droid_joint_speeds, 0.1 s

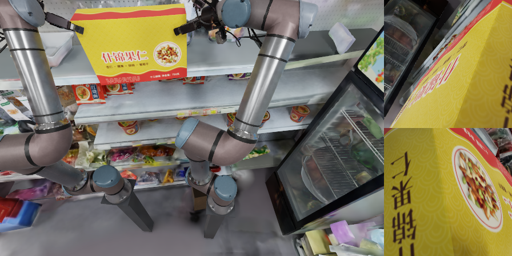R joints 67 -97 39 -25 -25 -91, 370 -57 552, 30 86 -42, -92 37 9, 88. L joints 104 -100 42 -52 -142 44, 295 297 559, 39 -73 -56, 72 63 -31, 88. Camera -369 -174 851, 64 6 -77, 10 -100 0

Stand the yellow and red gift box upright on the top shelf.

[0.10, 0.07, -0.01, -0.27, 0.00, 0.23, 0.01, 0.05, 0.08, -0.04, -0.07, -0.04, -0.04, 0.00]
